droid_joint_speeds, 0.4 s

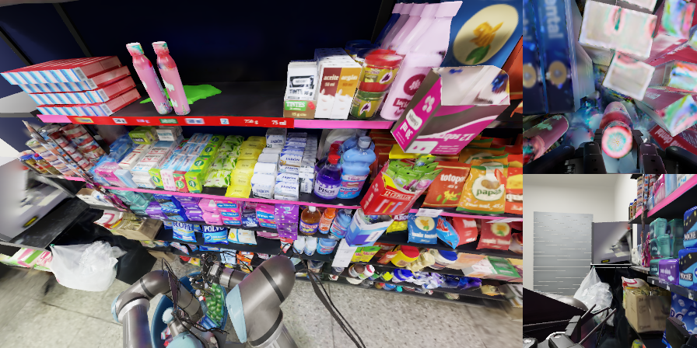R joints 136 -29 99 -250 -54 -180, 290 432 897, 14 99 0, 99 -14 0, 87. L joints 143 20 92 -202 -90 -6, 109 652 187, 0 0 -100, -86 51 0, 33. Camera 80 -16 1773, 69 16 -70, 15 -99 -8

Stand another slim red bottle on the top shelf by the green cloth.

[0.00, 0.00, 0.00, 0.00, 0.00, 0.00, 0.00, 0.00, -0.12, 0.17, -0.04, 0.00, 0.00, 1.00]
